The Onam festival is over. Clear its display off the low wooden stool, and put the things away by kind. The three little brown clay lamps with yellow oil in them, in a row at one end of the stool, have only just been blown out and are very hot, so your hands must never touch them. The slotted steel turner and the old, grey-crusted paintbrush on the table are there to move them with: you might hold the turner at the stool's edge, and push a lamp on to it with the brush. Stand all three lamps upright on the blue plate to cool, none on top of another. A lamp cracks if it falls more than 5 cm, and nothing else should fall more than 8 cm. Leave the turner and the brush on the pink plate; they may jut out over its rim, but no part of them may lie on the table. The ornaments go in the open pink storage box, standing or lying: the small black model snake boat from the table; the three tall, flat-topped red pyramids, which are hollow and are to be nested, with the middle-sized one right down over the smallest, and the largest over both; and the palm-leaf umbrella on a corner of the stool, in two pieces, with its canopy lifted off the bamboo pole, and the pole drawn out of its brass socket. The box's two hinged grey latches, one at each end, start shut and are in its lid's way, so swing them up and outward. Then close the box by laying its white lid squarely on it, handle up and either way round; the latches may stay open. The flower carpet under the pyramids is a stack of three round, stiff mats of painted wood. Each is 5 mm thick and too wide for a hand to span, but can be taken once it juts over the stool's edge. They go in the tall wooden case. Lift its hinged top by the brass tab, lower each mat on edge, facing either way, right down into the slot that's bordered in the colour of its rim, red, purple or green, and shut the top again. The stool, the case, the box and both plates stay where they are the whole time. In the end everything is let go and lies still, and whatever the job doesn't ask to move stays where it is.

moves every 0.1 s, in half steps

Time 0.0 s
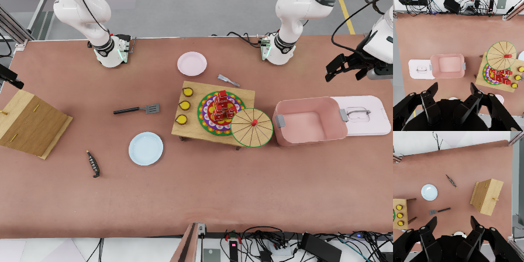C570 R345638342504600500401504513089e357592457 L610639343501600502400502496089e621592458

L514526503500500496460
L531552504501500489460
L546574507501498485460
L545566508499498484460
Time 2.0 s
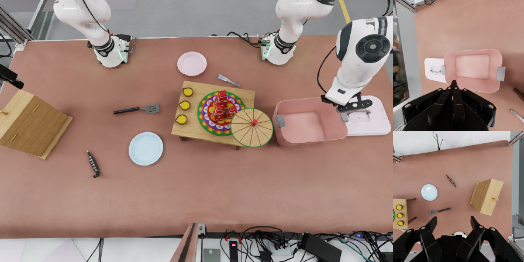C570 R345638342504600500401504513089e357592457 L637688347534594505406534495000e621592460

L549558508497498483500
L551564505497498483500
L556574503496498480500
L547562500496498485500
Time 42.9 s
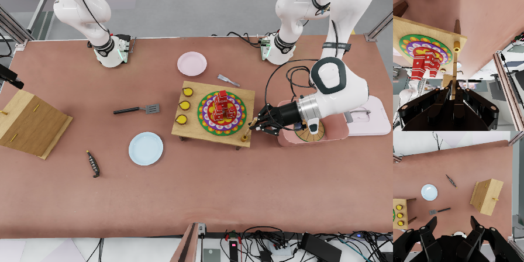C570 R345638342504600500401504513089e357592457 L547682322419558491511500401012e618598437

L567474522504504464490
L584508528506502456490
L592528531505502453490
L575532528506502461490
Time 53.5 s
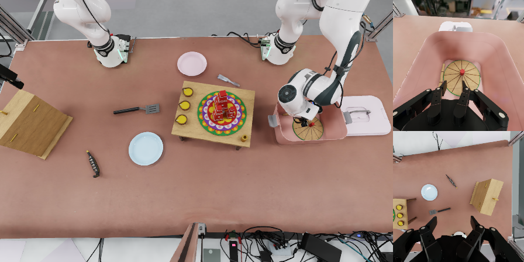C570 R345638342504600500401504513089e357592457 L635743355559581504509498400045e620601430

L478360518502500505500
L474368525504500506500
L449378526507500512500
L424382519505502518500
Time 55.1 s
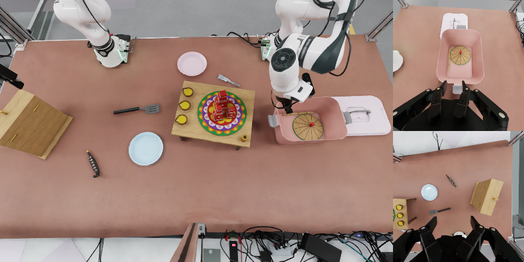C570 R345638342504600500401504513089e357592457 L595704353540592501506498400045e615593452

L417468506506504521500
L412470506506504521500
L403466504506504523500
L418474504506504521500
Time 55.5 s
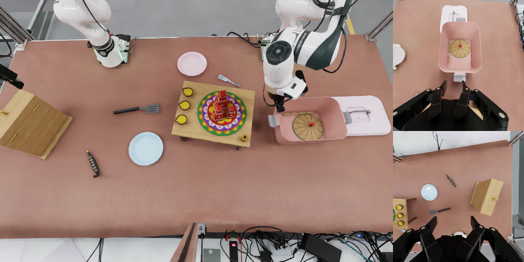C570 R345638342504600500401504513089e357592457 L584700353534594500505498400045e614594452

L414474503507504521500
L408476502507504521500
L398474499506504523500
L413478500507504521500
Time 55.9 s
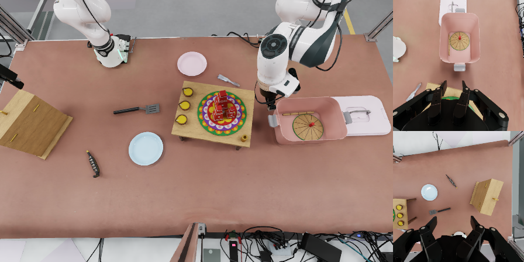C570 R345638342504600500401504513089e357592457 L574697352528596499504498400045e613594452

L411478501507504521500
L407476499507504521500
L398472499506504523500
L413476500506504521500
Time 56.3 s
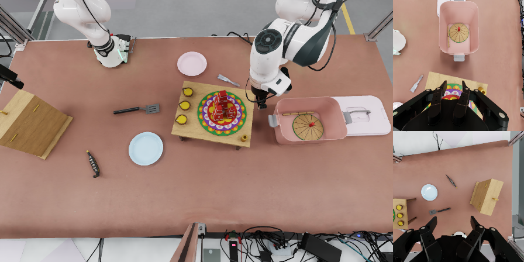C570 R345638342504600500401504513089e357592457 L562693352521598498502498400045e611594450

L411474501506504521500
L406472501507502521500
L398470499506502523500
L411474499506502521500
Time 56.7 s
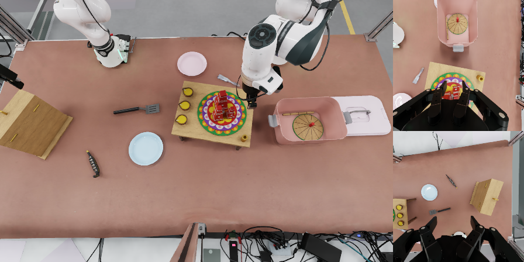C570 R345638342504600500401504513089e357592457 L551690351514599498500498400045e610595448

L418478500506500519500
L428480503506500519500
L434480503507500517500
L441482502506500516500
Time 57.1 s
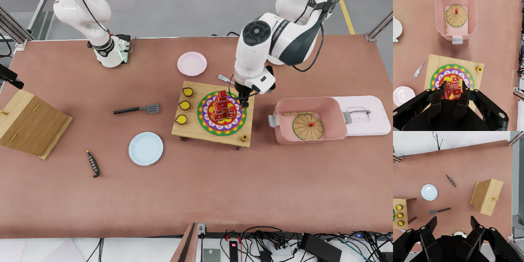C570 R345638342504600500401504513089e357592457 L541687350508600497499497400045e608596445

L447482503506500514500
L454484504506500514500
L458486504507500512500
L460488505507498512500
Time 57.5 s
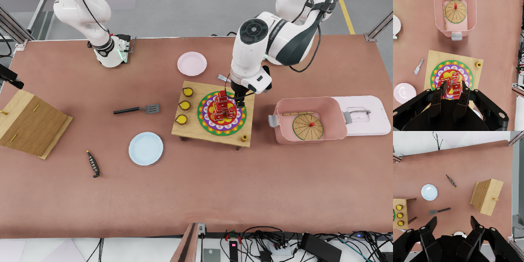C570 R345638342504600500401504513089e357592457 L537686350506600497499497400045e608597444

L462488506505498512500
L461488508505498512500
L465488508505500512500
L471488506505500512500
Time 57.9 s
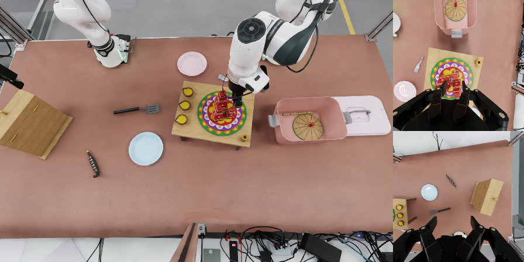C570 R345638342504600500401504513089e357592457 L534685350505600497499497400045e607597443

L475490506506500510500
L479492506506500510500
L479492506506500510500
L480492508506500510500
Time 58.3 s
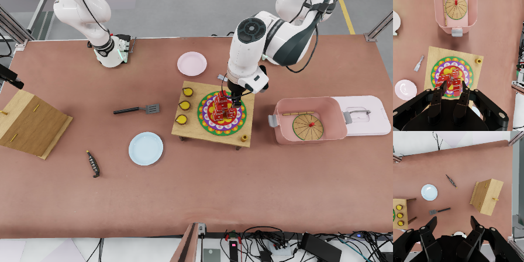C570 R345638342504600500401504513089e357592457 L533685350503600498500498400045e607597442

L485494504505500507500
L492496503505502504500
hold
hold
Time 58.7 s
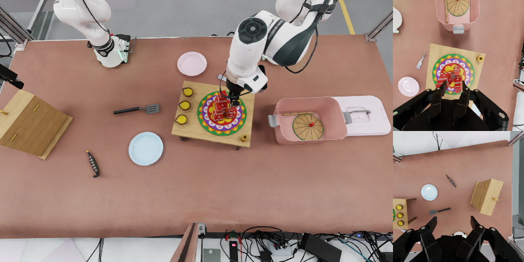C570 R345638342504600500401504513089e357592457 L531684351501600500499500400045e607597442

L504500497
hold
hold
hold
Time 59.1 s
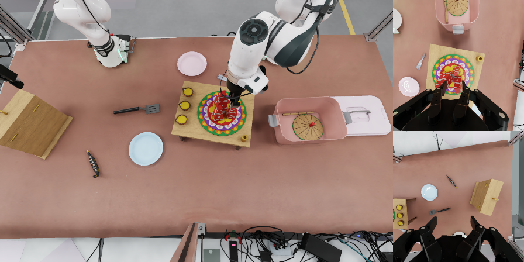C570 R345638342504600500401504513089e357592457 L531684350500600501499501400045e607598442

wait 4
L502500501498516499500
L504500500498532499500
L506500501498544499500
L507500499498550499500
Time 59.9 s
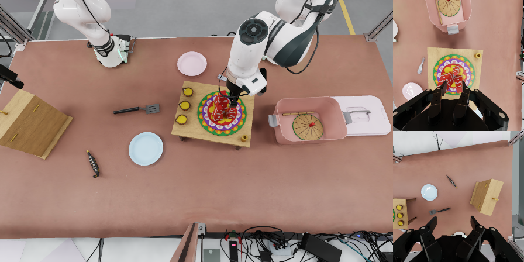C570 R345638342504600500401504513089e357592457 L531684350500600500483500401045e607598442

L509500500498552499500
L509500500498554499500
L508500502498554499500
L510502503498554499500
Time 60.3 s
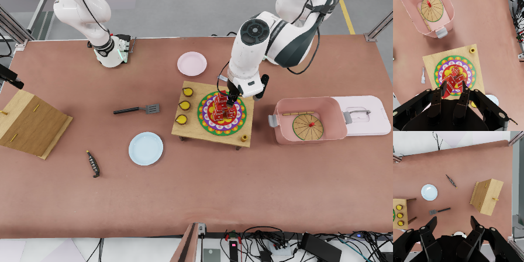C570 R345638342504600500401504513089e357592457 L532684350500600500456500410045e607598441

L510502503498554499500
L512502503498554499500
L512504503498554499500
L511504505498554499500
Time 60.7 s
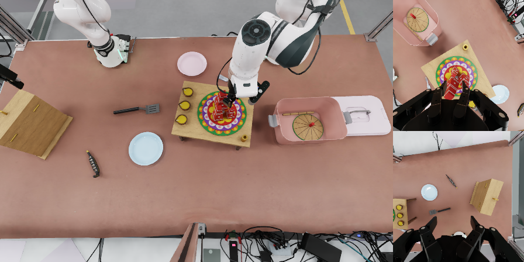C570 R345638342504600500401504513089e357592457 L532684349499600500432500426045e607598441

L511504505498554499500
L511506505498554499500
L513508506498552499500
L513508506499552497500
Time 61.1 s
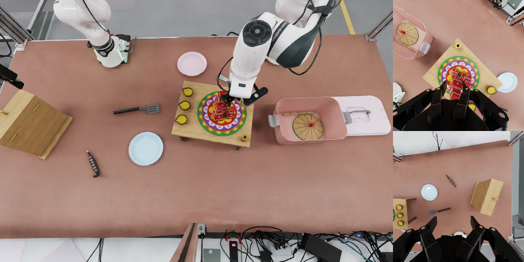C570 R345638342504600500401504513089e357592457 L533684349499600500415499448045e608598441

L513510506498552499500
L511510505498552499500
L511518505498550499500
L511526505498548499500
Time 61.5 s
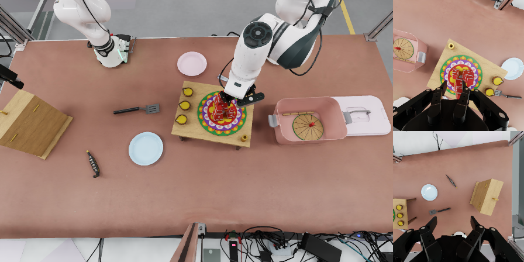C570 R345638342504600500401504513089e357592457 L533685349499600501404499473045e608598441

L509550504496532498500
L505564503496518498500
L503572499496508500500
L504570497496504500500
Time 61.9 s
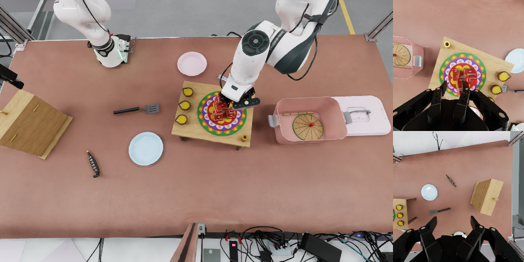C570 R345638342504600500401504513089e357592457 L533693350499600503402499483045e608598440

L505560494494502499500
L506548492494502499500
L508536493493502496500
L508530493493502496500
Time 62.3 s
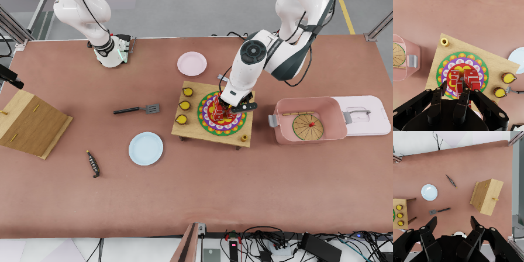C570 R345638342504600500401504513089e357592457 L533699351498600504402499483045e607599438

L509526491491502496500
L509526491491502496500
L509528491491502496500
L510526489491502496500
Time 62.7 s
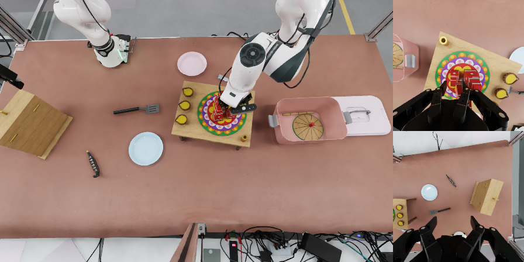C570 R345638342504600500401504513089e357592457 L533702351498600504402498483045e607599438

L510522489491502496500
L510516489491502496500
L512512488491502496500
L512510488489502495500
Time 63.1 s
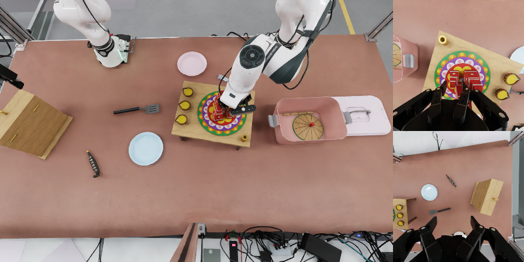C570 R345638342504600500401504513089e357592457 L533703351498600504401498483045e607599437

L512508488489502495500
L511508492491500496500
L508504497495498497500
L506500501
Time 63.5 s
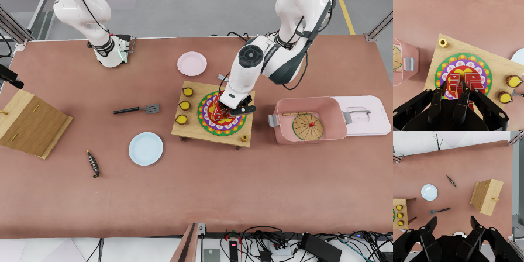C570 R345638342504600500401504513089e357592457 L534705350499600501401499484045e607599437

L504496502
L504494502
L504492502
L504494502
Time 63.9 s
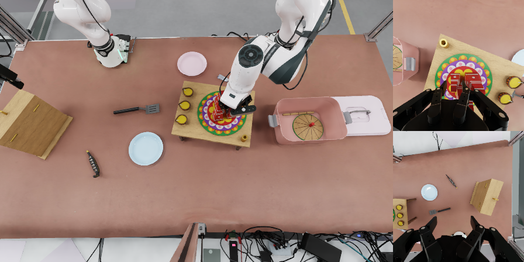C570 R345638342504600500401504513089e357592457 L534705349499600500401499483045e607599437

L503496504
L501498503
hold
hold
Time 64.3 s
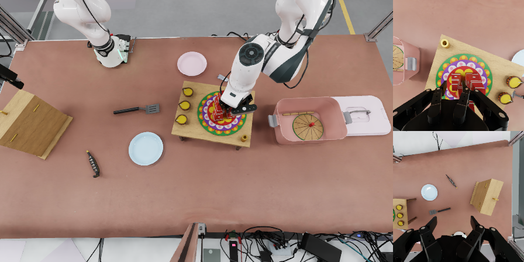C570 R345638342504600500401504513089e357592457 L534704350499600499401499483045e607599438

hold
hold
L499502502500500500460
L500500500500500500460
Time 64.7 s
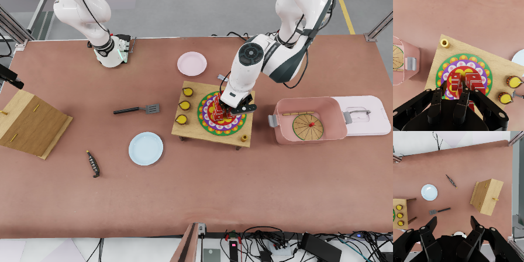C570 R345638342504600500401504513089e357592457 L534704350500600499401499483037e607599438

L500500500500500500460
L500500500500500500472
L500500500500500500481
L500500500500500500481
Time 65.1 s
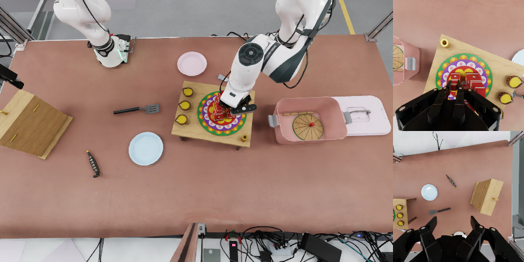C570 R345638342504600500401504513089e357592457 L534704350500600499401499483019e607599438

L500500500500500500481
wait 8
L500452500
L500404500
L500358500
L496330503
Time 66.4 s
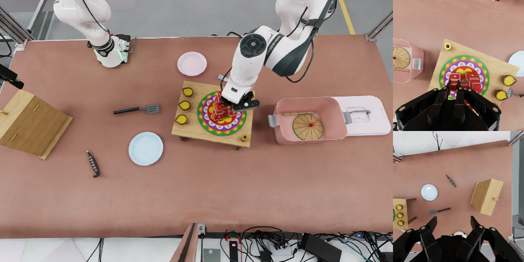C570 R345638342504600500401504513089e357592457 L535693349501600498402501482019e608598441

L500334504504498502490
L501352507506496505490
L523414502508482506490
L545466495509470509490
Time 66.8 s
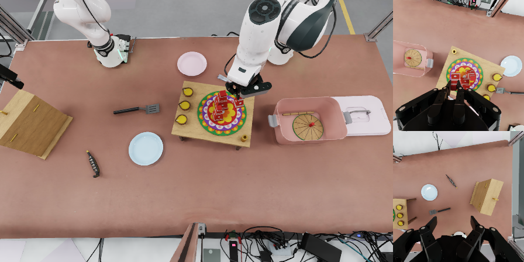C570 R345638342504600500401504513089e357592457 L539672348503600495403502477019e609596447

L566512492509458509490
L578534491510454507490
L563534499507462508490
L561532498505462509490
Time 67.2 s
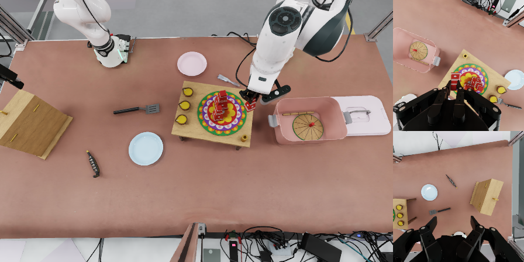C570 R345638342504600500401504513089e357592457 L550675345503600498409502458019e611595448

L562530501503458508490
L550524502503466508490
L557526501503462508490
L563528498502460510490
